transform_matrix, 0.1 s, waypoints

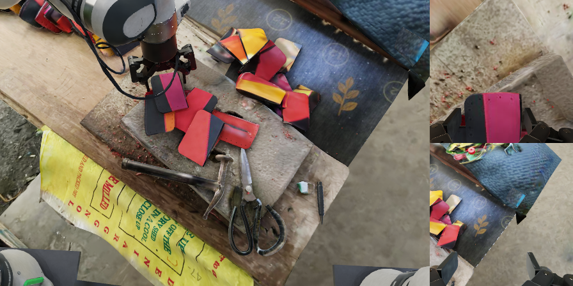R 352 -437 399, 47 1 -88, 2 -100 0, 89. L 465 110 53, -16 -5 -99, 30 -95 0, 84. Camera -1 1 876, 37 -2 -93, 5 -100 4
right matrix: 0.881 0.018 0.473 0.352 0.017 -1.000 0.005 -0.437 0.473 0.003 -0.881 0.399; gripper: 0.089
left matrix: 0.940 0.301 -0.161 0.465 0.296 -0.954 -0.055 0.110 -0.170 0.004 -0.985 0.053; gripper: 0.084

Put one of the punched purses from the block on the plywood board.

left matrix: 0.941 0.295 -0.165 0.465 0.290 -0.955 -0.058 0.109 -0.175 0.006 -0.985 0.053; gripper: 0.044
